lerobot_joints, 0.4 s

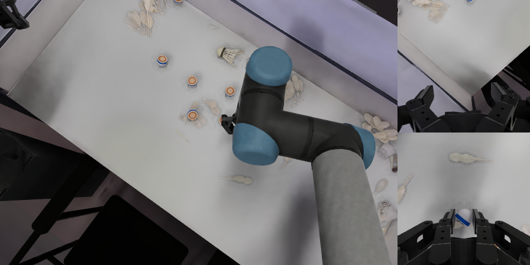R joints -157 -66 105 -114 -92 171, 421 -83 45, -22 -13 -97, -53 85 0, 26. L joints -205 -116 116 -89 -90 17, 329 391 305, -1 1 -100, -67 -74 0, 85. Camera 244 -69 865, 14 10 -99, 58 -81 0
{"right_j1.pos": -157.4, "right_j2.pos": -65.8, "right_j3.pos": 105.3, "right_j4.pos": -114.4, "right_j5.pos": -92.1, "right_j6.pos": 171.2, "right_grip.pos": 30, "left_j1.pos": -205.0, "left_j2.pos": -116.1, "left_j3.pos": 115.8, "left_j4.pos": -88.8, "left_j5.pos": -89.8, "left_j6.pos": 17.3, "left_grip.pos": 100}

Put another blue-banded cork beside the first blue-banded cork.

{"right_j1.pos": -157.4, "right_j2.pos": -64.7, "right_j3.pos": 106.2, "right_j4.pos": -116.5, "right_j5.pos": -92.1, "right_j6.pos": 171.1, "right_grip.pos": 54, "left_j1.pos": -205.0, "left_j2.pos": -116.1, "left_j3.pos": 115.8, "left_j4.pos": -88.8, "left_j5.pos": -89.8, "left_j6.pos": 17.3, "left_grip.pos": 100}
